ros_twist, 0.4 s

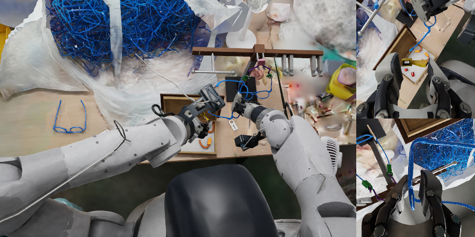R 424 -134 265, 64 39 -66, -6 89 46, 18. L 341 -19 341, 50 -52 -69, -79 -60 -13, 42. Camera 45 54 1144, 34 0 -94, 2 -100 0

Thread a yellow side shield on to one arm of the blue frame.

right_twist: {linear: {x: -0.001, y: 0.015, z: -0.008}, angular: {x: -0.04, y: -0.01, z: 0.01}}
right_gripper: {position: 0.000}
left_twist: {linear: {x: 0.002, y: -0.007, z: -0.004}, angular: {x: 0.00, y: -0.01, z: -0.06}}
left_gripper: {position: 0.000}
